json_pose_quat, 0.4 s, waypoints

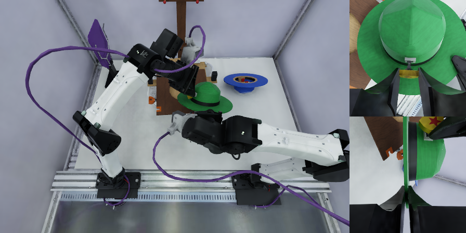R 194 -83 288, 84 17 -52, 55 -14 83, 4. L 278 -20 303, 19 -67 -72, -73 -58 36, 28. Camera -117 18 842, 47 4 -88, 0 -100 -4
{"right": {"position": [0.194, -0.083, 0.288], "rotation": [0.260, 0.631, 0.603, 0.413], "gripper": 0.004}, "left": {"position": [0.278, -0.020, 0.303], "rotation": [0.299, 0.860, -0.345, 0.228], "gripper": 0.028}}

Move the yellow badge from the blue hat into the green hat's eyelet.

{"right": {"rotation": [0.262, 0.630, 0.604, 0.412], "gripper": 0.000}, "left": {"position": [0.282, -0.027, 0.301], "rotation": [0.302, 0.859, -0.343, 0.230], "gripper": 0.000}}
